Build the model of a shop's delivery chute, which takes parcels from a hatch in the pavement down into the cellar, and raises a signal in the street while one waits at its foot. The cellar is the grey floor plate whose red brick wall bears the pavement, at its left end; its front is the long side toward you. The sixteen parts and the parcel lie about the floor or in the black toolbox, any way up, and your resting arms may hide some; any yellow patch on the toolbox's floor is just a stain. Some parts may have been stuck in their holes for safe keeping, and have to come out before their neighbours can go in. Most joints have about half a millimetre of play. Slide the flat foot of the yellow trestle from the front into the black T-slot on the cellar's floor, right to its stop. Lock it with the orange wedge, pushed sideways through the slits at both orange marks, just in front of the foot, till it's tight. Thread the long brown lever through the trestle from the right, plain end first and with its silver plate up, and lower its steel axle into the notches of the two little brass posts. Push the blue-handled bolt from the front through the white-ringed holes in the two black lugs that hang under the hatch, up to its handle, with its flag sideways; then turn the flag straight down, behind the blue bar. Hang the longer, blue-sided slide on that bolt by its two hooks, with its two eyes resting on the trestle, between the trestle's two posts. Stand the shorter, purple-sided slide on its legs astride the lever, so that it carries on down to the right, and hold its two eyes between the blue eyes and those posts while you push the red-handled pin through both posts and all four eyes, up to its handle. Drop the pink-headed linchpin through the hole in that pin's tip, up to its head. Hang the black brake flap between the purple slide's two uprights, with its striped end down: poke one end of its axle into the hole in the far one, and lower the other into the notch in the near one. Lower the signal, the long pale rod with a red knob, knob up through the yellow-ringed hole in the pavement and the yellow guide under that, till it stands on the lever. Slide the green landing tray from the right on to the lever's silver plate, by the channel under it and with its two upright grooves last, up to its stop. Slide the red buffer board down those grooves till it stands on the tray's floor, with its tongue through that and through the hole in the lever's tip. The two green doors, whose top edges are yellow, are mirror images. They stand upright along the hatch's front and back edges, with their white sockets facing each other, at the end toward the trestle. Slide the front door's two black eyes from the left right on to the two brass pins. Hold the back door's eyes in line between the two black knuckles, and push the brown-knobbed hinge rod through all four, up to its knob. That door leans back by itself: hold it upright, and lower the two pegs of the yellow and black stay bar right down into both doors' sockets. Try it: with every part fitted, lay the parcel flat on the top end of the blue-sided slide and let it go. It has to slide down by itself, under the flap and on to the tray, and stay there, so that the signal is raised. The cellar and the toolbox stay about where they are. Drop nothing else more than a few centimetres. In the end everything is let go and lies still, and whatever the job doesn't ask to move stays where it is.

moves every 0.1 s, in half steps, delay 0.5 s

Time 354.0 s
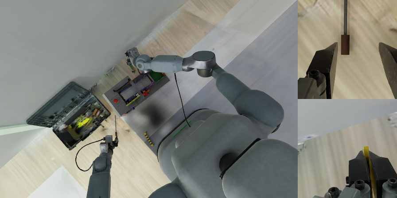C587 R460798342457585532581521554004e573696302 L438797196502594535600495508037e451650123

L500510489
L498510488498502501500
L498512488
L500508494
L502504495
